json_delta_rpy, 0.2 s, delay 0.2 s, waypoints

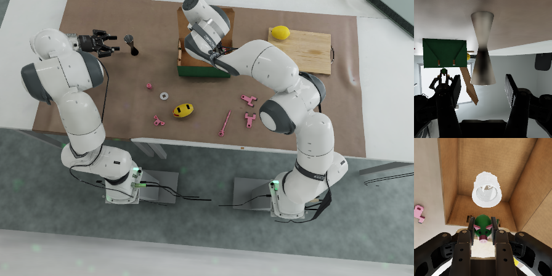R 565 -27 137, 9 -37 -93, 97 24 0, 26. L 584 478 105, 36 -87 -35, 93 38 1, 60. Camera -141 -8 1182, 26 1 -97, 8 -100 1

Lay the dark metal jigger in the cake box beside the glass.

{"right": {"position": {"x": 8.2, "y": 4.6, "z": -2.8}, "rotation": {"roll": -0.5, "pitch": 0.0, "yaw": 0.1}, "grip": 0.00}, "left": {"position": {"x": 4.5, "y": -17.8, "z": -42.0}, "rotation": {"roll": -4.8, "pitch": -1.6, "yaw": 1.5}}}
